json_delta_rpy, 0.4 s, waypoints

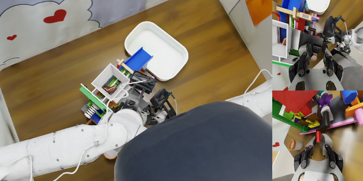R 293 -51 65, 69 59 -43, 35 -79 -51, 16. L 285 -34 226, 28 -33 -90, -76 -65 0, 31. Camera 179 25 1030, 20 -9 -98, -42 -91 0

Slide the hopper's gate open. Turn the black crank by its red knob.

{"right": {"position": {"x": 0.1, "y": 0.0, "z": -0.1}, "rotation": {"roll": -0.4, "pitch": -0.2, "yaw": -0.1}, "grip": 0.00}, "left": {"position": {"x": -11.9, "y": -4.7, "z": 0.8}, "rotation": {"roll": 0.3, "pitch": 0.2, "yaw": -0.4}, "grip": 0.00}}
